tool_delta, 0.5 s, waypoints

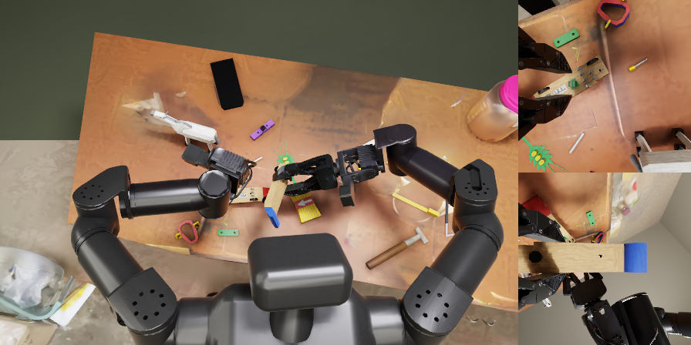R 66 1135 356, -93 35 -13, -36 -80 48, 46. L -68 1223 361, 0 100 1, 42 -1 91, 34. Camera 1315, 1 95 32, 100 -1 0

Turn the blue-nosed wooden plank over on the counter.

R500500500500500500454 L466485463448462497501
